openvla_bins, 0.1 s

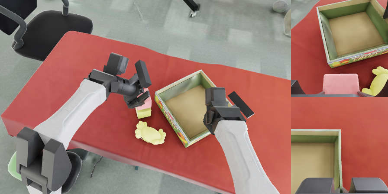R 266 123 728, 50 16 85, 48 76 -43, 2. L -21 6 747, 69 17 70, 25 86 -45, 49. Camera 770, 0 -51 -86

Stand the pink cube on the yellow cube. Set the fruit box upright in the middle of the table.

128 128 129 128 128 128 0 128 129 129 128 128 128 23
